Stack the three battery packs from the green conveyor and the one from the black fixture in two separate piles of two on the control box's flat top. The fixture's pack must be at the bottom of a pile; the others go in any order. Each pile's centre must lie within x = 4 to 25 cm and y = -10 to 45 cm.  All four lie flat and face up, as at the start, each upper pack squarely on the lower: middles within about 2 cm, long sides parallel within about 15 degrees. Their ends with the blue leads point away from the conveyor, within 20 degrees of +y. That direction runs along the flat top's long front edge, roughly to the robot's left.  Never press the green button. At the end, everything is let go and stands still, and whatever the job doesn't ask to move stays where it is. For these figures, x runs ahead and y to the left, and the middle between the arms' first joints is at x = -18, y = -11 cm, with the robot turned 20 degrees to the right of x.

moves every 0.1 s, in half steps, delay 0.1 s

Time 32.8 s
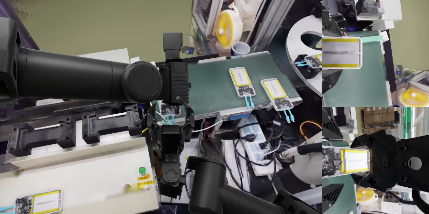C558 R511637339502514599600499498091e587640243 L509640354501582557600499501068e434557288

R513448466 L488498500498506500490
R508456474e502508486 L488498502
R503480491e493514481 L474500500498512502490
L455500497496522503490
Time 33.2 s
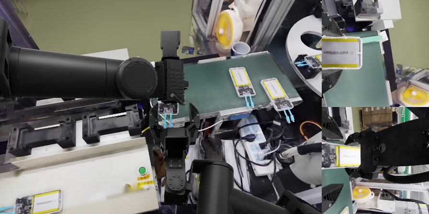C558 R513630334502514599600499498091e589640242 L508639354503583556600498496068e431556287

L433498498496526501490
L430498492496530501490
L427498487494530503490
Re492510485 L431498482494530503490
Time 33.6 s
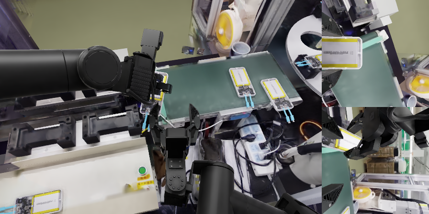C558 R513630334502514599600499498091e588641241 L496639353515584552597499474068e419555280

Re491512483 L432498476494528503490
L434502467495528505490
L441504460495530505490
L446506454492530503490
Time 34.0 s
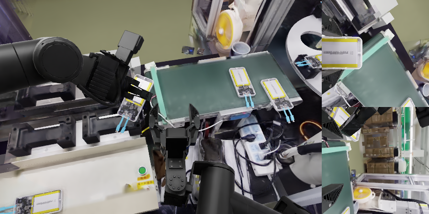C558 R513630333502514599600500499091e587643239 L483638347524587544588500453068e408555271

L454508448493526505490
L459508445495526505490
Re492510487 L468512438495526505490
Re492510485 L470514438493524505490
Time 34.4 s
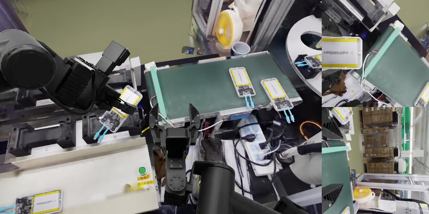C558 R513630334502514599600499499091e587643239 L474640336529589535576500435068e401558264

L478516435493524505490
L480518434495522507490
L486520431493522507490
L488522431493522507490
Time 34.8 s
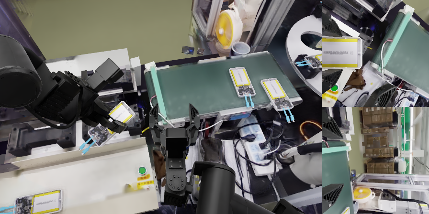C558 R513630334502514599600500499091e586644238 L469643323530592526564501423068e395561258

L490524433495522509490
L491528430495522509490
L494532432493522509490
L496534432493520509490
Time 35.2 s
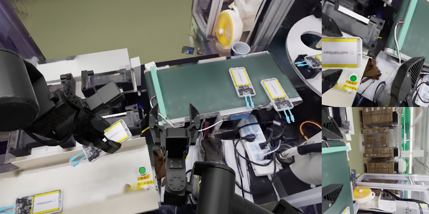C558 R513630334502514599600499498091e586644237 L466648310527594518551502414068e393564254

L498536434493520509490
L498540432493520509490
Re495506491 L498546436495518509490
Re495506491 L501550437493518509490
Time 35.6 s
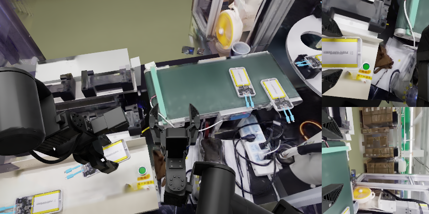C558 R513630334502514599600499499091e585644237 L466655298523597512538503408068e392566253

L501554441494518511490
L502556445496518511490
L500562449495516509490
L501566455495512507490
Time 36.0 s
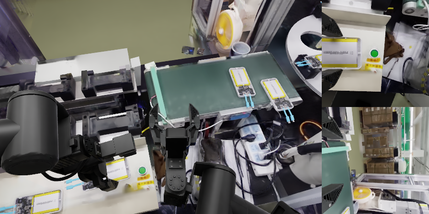C558 R513630334501514599600500499091e585644236 L466665289517598508527504404068e393567256

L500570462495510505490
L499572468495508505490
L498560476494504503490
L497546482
